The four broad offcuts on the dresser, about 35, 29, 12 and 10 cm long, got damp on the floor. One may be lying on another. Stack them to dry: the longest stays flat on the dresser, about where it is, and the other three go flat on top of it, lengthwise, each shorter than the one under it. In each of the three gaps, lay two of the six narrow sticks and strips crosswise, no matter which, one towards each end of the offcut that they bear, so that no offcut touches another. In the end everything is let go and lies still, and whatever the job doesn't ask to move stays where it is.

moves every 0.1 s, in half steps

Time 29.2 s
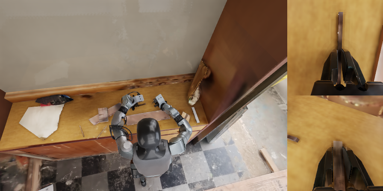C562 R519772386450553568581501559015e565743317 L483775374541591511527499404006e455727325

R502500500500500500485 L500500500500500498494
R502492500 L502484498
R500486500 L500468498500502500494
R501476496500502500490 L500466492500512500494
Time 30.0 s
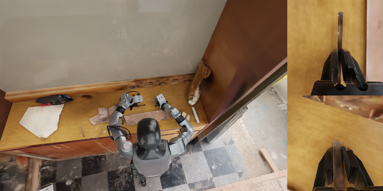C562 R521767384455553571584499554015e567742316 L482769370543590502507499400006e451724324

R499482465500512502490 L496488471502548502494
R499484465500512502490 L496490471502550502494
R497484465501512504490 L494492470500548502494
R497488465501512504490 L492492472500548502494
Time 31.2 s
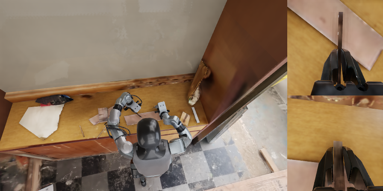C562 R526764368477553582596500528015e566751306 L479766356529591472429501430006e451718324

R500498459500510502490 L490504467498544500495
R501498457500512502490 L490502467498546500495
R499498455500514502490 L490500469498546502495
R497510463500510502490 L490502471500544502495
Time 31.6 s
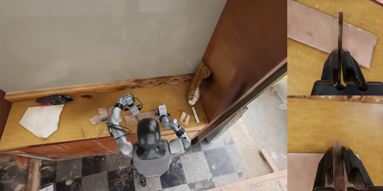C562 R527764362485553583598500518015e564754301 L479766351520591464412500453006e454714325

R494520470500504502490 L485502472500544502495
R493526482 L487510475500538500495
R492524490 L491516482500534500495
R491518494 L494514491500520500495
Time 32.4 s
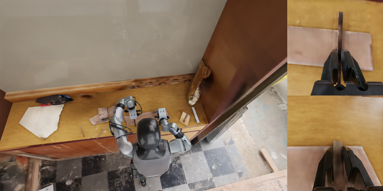C562 R527768360486552584599501516015e564756296 L477770346510591460403500477006e457716326

R495514493 L495516503e511504504
R495514493 L495514503e511504504
R496514491 L497512504
R496512491 L497506505
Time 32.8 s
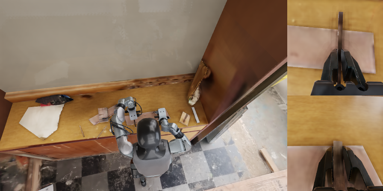C562 R527769360486552584599501516015e564756296 L477773345509591459403499477006e458717327

R496510491 L497504504
R496508491 L497500504
R496510491 L497500504
R495506493 L497500504
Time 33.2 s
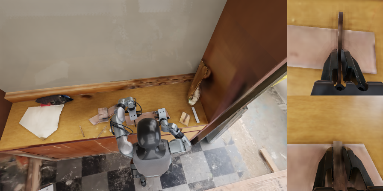C562 R527770360486553584599501517015e564756296 L477773346509591460403500477006e458717327

R496502497 L497500504
hold
hold
hold
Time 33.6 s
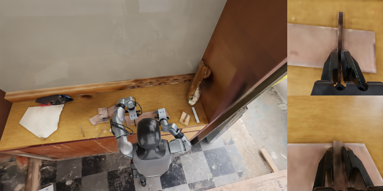C562 R527770360486553584599501517015e564756295 L477773346510591460403500476006e458717327

hold
R498502498500500500527 L500500500500500500540
R498502498500500500527 L500500500500500500540
R500500500500500500521 L500500500500500500540
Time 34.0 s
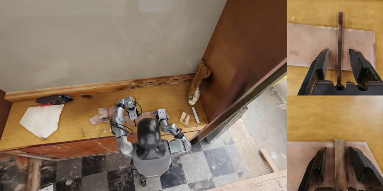C562 R526771359485554583599501517039e564757295 L477773346510591460403500476042e458717327

R502496502 L500500500500500500540
R502496502 L500500500500500500532
R502498502 L500500500500500500517
hold
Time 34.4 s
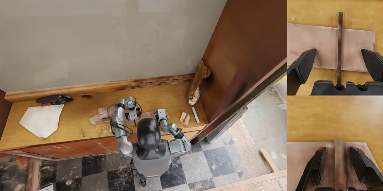C562 R526771359485553583599501517041e564757295 L477773346510591460403500476081e458717327

hold
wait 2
R502496500 L500486500
R502494500504500501500 L498472500498498500500
R500488500506500501500 L494470499498486500500
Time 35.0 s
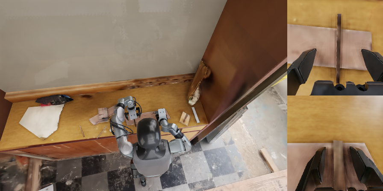C562 R527770359486553584599501517041e564757295 L477771346509591460403499476081e458716327

R498482500508500502500 L490476500496476497500
R500476498510500502500 L482484500495466497500
R505474497510500502500 L479488502493460496500
R517478495508500502500 L477488503495456497500
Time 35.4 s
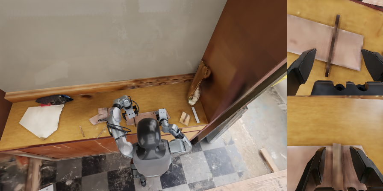C562 R528767359486549586599501516041e565756294 L472768346519590460410499456081e452712324

R526480493506502501500 L479488504495456497500
R530486492 L479490502495456495500
R530486492504500503500 L479492502493456494500
R530488492504500503500 L479492504495456493500
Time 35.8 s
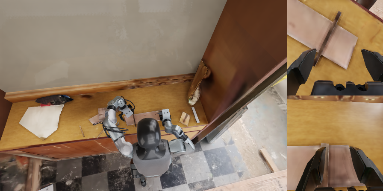C562 R534765359488547588599499514041e569754291 L467766346531588463425499434081e447710321

R530488492 L479492504495456493500
R530488494504502503500 L477492503495456493500
R532488494 L479494504495456493500
R530490494504500503500e530474475 L478494506495456493500e467500471
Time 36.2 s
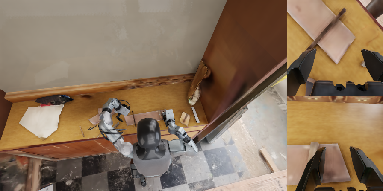C562 R541764358489546588599500512041e573751286 L462765346544585471446499416081e441709316

R532490492504500501500e532470474 L478494506497456493500e468502469
R530490492 L480494506497458493500
R530490494504502503500 L482494507499460494500
R532490494 L480494506499458494500
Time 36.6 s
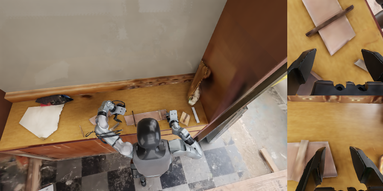C562 R547764356490545589599500511041e577747282 L457764347553583483470500405081e436708311

R534490495 L478494506500458492500
R536490495502502500500 L479496504498458491500
R536492495 L478496506498458491500
R538494496 L480496506500456492500
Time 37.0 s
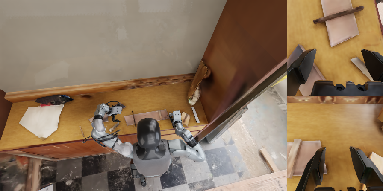C562 R552762355490544589599501511041e579743277 L453763348559580498496500400081e433707305

R540496496 L478498506500456492500e479504461
R544498497500504500500 L478498506500458492500e479506461
R546496497 L480494508501460494500
R547498498500506498500e512472482 L480492510503460495500
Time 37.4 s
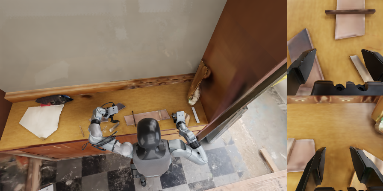C562 R558762354490544589599502510041e581740273 L448763348561578514523499403081e429708298

R547498498500506498500e511470484 L478494508503458495500
R546498497 L478496508504458493500
R546498497498504500500 L478496506504458493500
R548498496 L476498505502458492500
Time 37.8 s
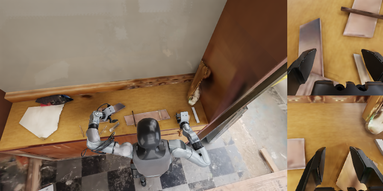C562 R564762353491544589600501509041e582736270 L442762349558575532548500413081e427708291

R548498496498504498500 L476498505502458492500
R548498496498506500500 L474500505503456495500
R548498496498506498500 L476498505503458495500
R548500494496504497500 L478498506503458495500
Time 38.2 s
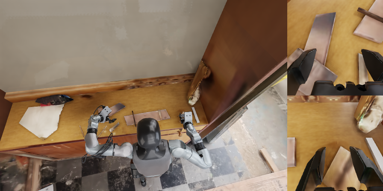C562 R571761352492545589600501508041e582734268 L437762349550572549571499429081e427708285

R548500494 L478496506505458495500
R548498494496504499500 L476494505507458497500
R550498494496506499500 L476494507507460497500
R550498494496506499500 L476494507505460497500
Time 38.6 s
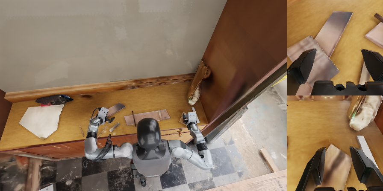C562 R577761351493546588600501508041e583731267 L432761350536569563587499451081e426710279

R548498494496504499500 L476494507507460497500
R548498494496504499500 L476494505507458497500
R550498494496504499500 L476494505507458497500
R551500492496506499500 L478494508506460499500
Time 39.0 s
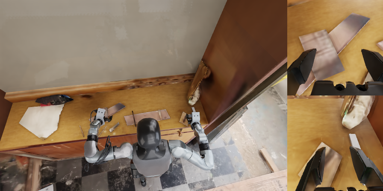C562 R583761351493548587600501507041e583730266 L426761350519566573597499476081e427711275

R553500492495506497500 L476494507508460500500
R551498492495504497500 L476494505508460500500
R546498493495504497500 L479496504506464501500e503490496
R540498494496504497500 L485496503504474501500e502488500
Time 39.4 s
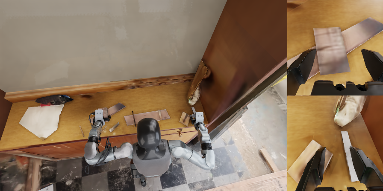C562 R589762350493551586600502507041e584728266 L421762349500565576600498501081e427711273

R536498495 L490488510508480502500
R532498494 L492478517512484502500
R532498494496504497500 L492490509508484502500
R530498494496504497500 L493496505504486501500
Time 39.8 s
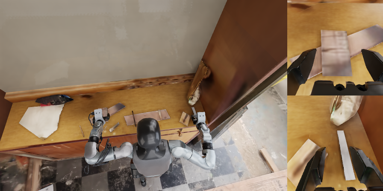C562 R591762350493551586600502507041e584727267 L419761351491561579599498512081e427710274

R526498495496506497500 L497498504502492500500
R526502493498506498500 L497498504502492502500
R526502495 L495498503504488503500
R526500495 L497498504504492503500
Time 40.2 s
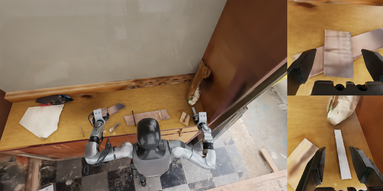C562 R593762349494552585600502506041e584727267 L418761351485560579598498520081e427710274

R519502496
R515498495
R515498497
R515498497 L504498501
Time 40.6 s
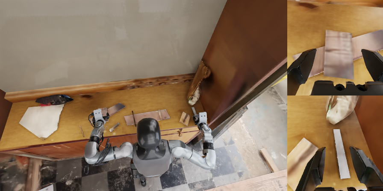C562 R594762349494552585600502506041e584727267 L417761351485560579598498521081e427710274

R515498497
R511498496 L502496502
R507498497
R504498501
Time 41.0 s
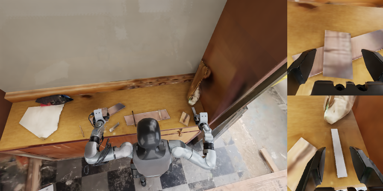C562 R595762349495552585600501505041e584727267 L418761351485560579598498520081e427710274

hold
hold
hold
hold
L499518506
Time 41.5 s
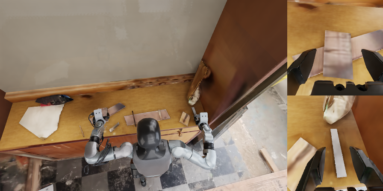C562 R596762349496552585600501505041e584727267 L418761352485559579598499520081e427710275

L496530511
L494530509
L489526506
L492524509
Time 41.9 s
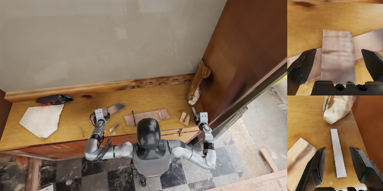C562 R596762349496552585600501505041e584727267 L418765354485559579598500519081e426710279

L494526509
L493518505
L491516502
L493516503
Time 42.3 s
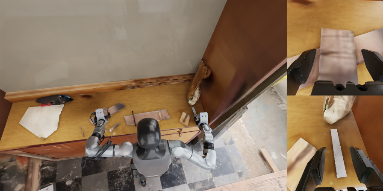C562 R596762349496552585600501505041e584727267 L418768355485559579598500519081e426710283

L493520503
L493518503
L492512500
L492506498
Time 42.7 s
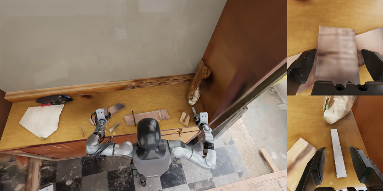C562 R596762349496552585600501505041e584727267 L418771356485559579598500518081e426710286

L495504497
L496504497
L495504495
L495504495
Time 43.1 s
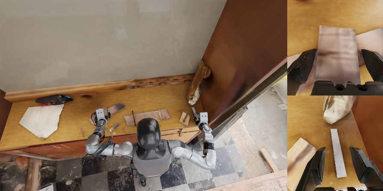C562 R596762349496552585600501505041e584727267 L417771356485559579598499519081e426710286

L496502497
hold
hold
hold
hold
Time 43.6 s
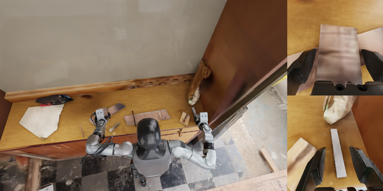C562 R596762349496552585600501505041e584727267 L417771356485560579598499519081e426710286

L500498500500500500460
L500498500500500500460
L500500500500500500460
L502500500500500500460
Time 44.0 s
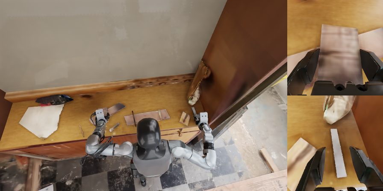C562 R596762349496552585600501505041e584727267 L417771356485560579598499520068e426710286

L502500500500500500460
L502490500
L502478500
L521470519504500501490
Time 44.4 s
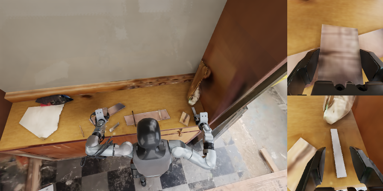C562 R596762349496552585600501505041e584727267 L417769356484560579598498521068e426710285

L541468537508500502490
L559476549510500502490
L563480552512496500490
L561482551512494500490
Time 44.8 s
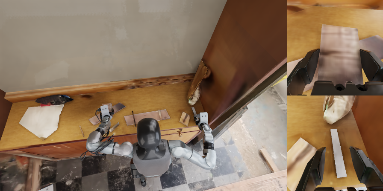C562 R596762349496552585600501505041e584727267 L427767363484557581598499520068e427710291

L563484552512494500490
L553480548514496501490
L559470553516496499490
L559474549514494501490
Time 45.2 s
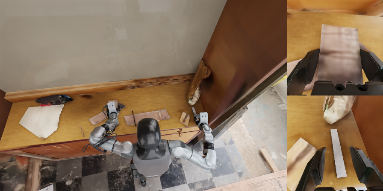C562 R596762349496552585600501505041e584727267 L438767370482553583598499522068e429713300

L568480549510496500490
L566476548512494500490
L564478546510494500490
L566480544508494500490
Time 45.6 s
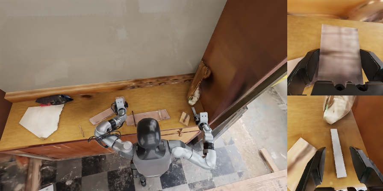C562 R596762349496552585600501505041e584727267 L452766378481551584597498523068e434718309

L537482530506494501490
L538484526506494501490
L550484527504494501490e530532531
L573486533504496499490e543540538
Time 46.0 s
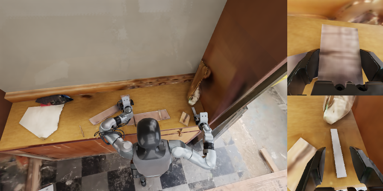C562 R596762349496552585600501505041e584727267 L462767382480552583597498525068e440723316

L566480534506492501490
L568472536506494501490
L572480529502494500490
L569484524500492500490e562526527
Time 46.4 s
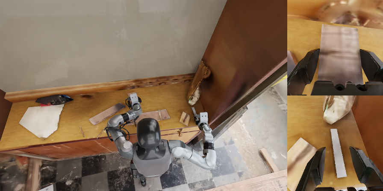C562 R596762349496552585600501505041e584727267 L476766386478552582596498527068e450728322

L569490520498492500490e567532522
L567486522498494500490
L565484520498494500490
L571490513496494499490
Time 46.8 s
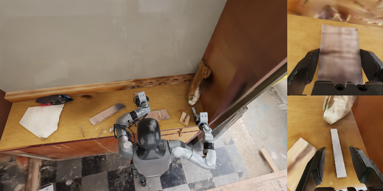C562 R596762349496552585600501505041e584727267 L491767388477556580596498529068e463732326

L562494509495494497490e574512505
L535492509496494499490e551514498
L520498510500494502490
L520502510502496502490
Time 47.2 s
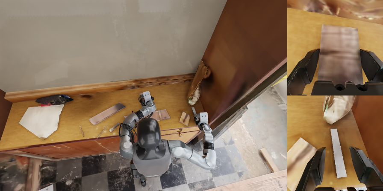C562 R596762349496552585600501505041e584727267 L499769388476561576595498532068e473734326

L524510505500498500490
L519506506
L511502508
L507502507e516516491
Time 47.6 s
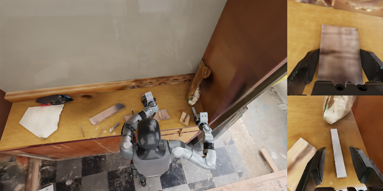C562 R596762349496552585600501505041e584727267 L502773388475562574594498534068e478735325

L503504507e512518490
L501504506
L503500507504504503490
L505504505
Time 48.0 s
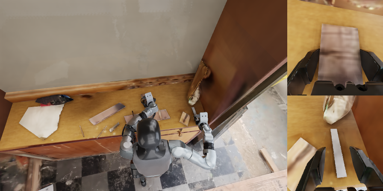C562 R596762349496552585600501505041e584727267 L501775388475561575594498534068e479738324

L505502503
L504502503
L504502501
L506500501
